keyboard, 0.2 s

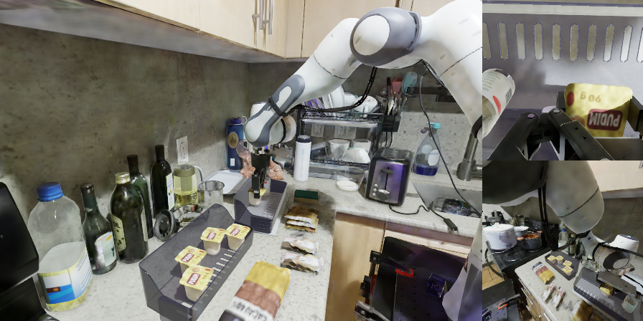R 72 426 905, -1 100 0, -30 -1 -95, 60. Camera 487, 0 31 95, 100 -1 0

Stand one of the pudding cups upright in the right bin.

> d2 f7 s3 x40
